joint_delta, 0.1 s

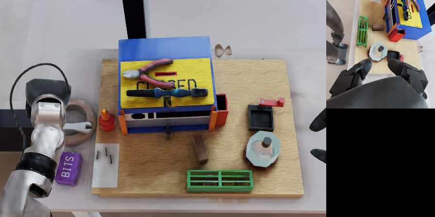R joints -26 -95 50 -1 41 -10 -12, 303 -246 188, 22 64 -74, 95 3 31, 30, tips -12 57 127, -13 96 125, -47 34 57. L joints -47 40 -38 39 49 18 -28, 380 252 68, -17 -4 -99, 99 -1 -17, 26, tips 25 60 120, 28 93 125, 51 33 44. Camera 3 2 892, 45 3 -89, 4 -100 -1

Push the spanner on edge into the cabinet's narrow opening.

R500500500500500500500506t500500500i500500500 L498489498524500490518507t500500500i500499500
